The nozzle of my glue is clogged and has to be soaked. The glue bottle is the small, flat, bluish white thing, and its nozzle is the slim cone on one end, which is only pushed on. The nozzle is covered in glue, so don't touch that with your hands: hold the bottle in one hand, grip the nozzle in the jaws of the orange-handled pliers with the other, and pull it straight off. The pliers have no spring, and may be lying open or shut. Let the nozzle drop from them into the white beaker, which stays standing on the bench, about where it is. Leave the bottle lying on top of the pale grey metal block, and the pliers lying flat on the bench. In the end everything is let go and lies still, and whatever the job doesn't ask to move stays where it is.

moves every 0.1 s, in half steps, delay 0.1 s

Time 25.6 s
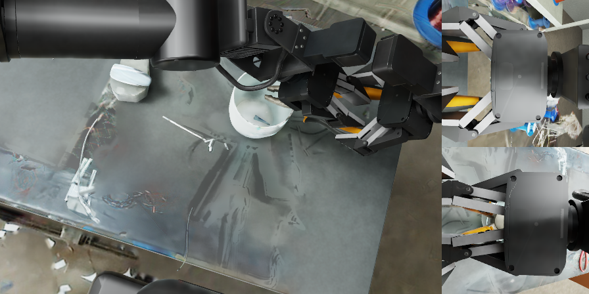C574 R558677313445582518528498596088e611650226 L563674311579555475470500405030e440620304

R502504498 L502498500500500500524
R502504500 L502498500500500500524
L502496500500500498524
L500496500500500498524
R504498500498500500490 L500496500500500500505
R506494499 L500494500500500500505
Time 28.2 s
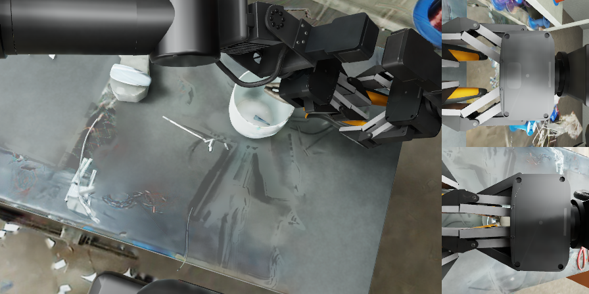C574 R559673313445581518529499596069e612648227 L563671311579556475470500405015e439619304

R498500500500498500460 L486490504500500500495
R496494502502498500460 L470500503
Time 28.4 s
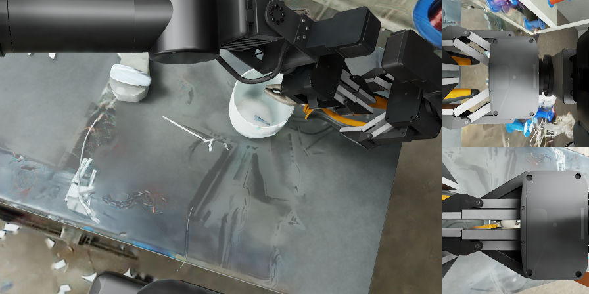C574 R560674312445582517529500596068e612648226 L563668312581554475470501405008e438618304

R496492502502500500460 L459494509
R496494500 L451488512
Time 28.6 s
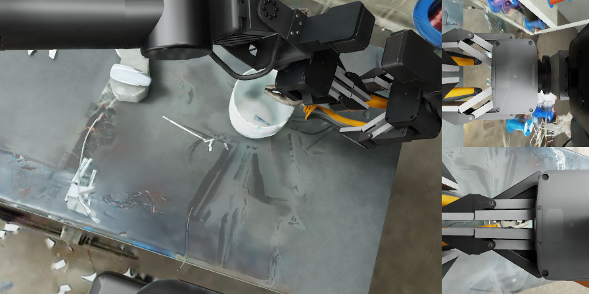C574 R560674312445582517529500596068e612648226 L560667312580554475470501405007e436617304

R509494489502498502490 L434482520498500504519
R524496479503500506490 L418478523498500504519
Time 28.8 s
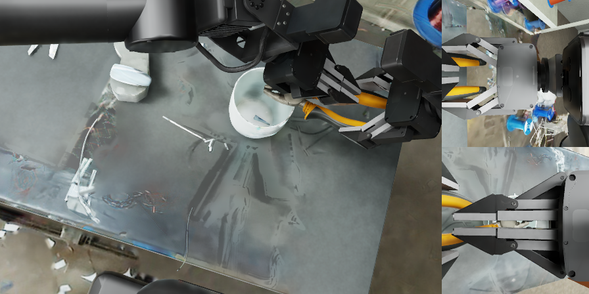C574 R559674312445582517528499596068e612648226 L555663314580554474469501405010e431615303

R552504448504502514490 L411478528500498504530
R570510422506500519490 L411478528500498502521
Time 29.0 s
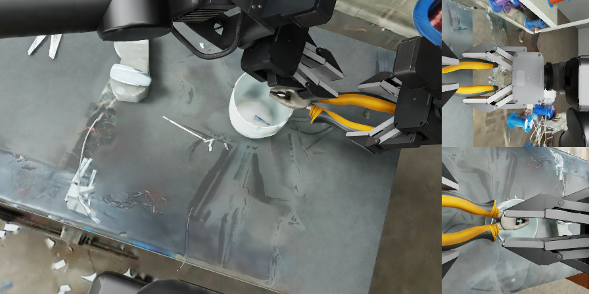C574 R562673309442579518528499596068e614648221 L547660316580554474469501405026e425613302

R537554415504502518490 L434488520498498502519
R487596419502502514490 L457498513498498504510
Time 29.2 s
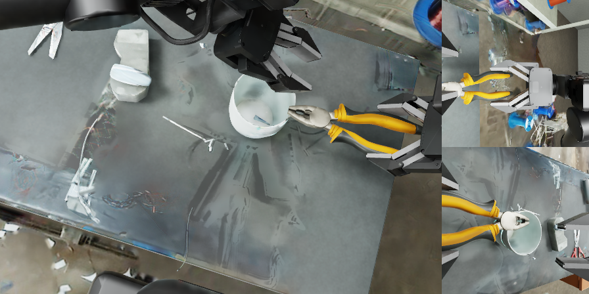C574 R569674302437574521528497596068e617650210 L539656319580554475469501405042e418612300

R448620419498500514490 L478508503498500504505
R443620428499500512490 L490514501
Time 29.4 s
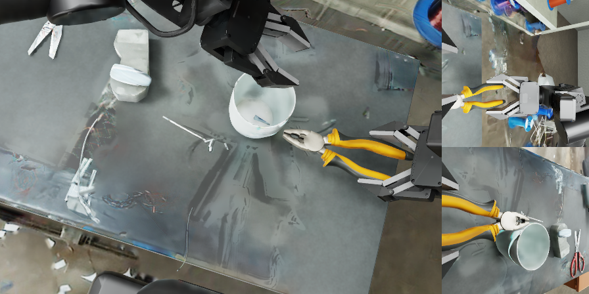C574 R566684295433571523529497596068e617653199 L536655320580554475470501405048e416611299

R451610441499498510490 L494518497
R465602456497500508490 L496518496
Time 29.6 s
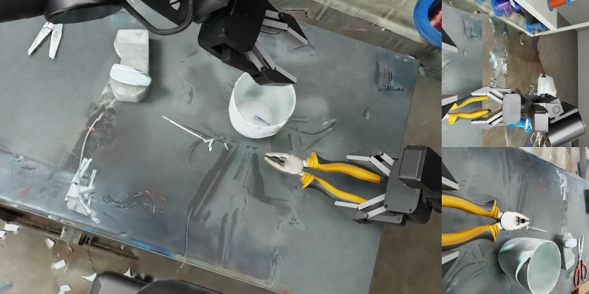C574 R560696289431568523529496596068e615657192 L536654320580554475470501405049e415611299

R481574476496500504490 L496518496
R490550487 L496518496
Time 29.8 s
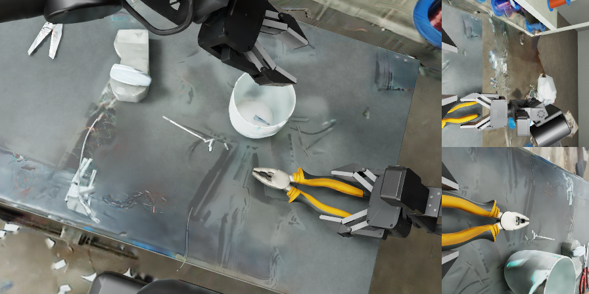C574 R558705285429567523529497596068e613659189 L536654320580554475470501405049e415611299

R498522498 L496514496
R498508498 L498510496
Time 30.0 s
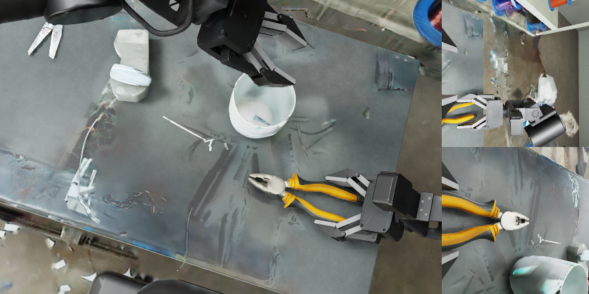C574 R557708285429567523529498596068e612661189 L536655320580554475470500405049e415611299

L498506498
hold
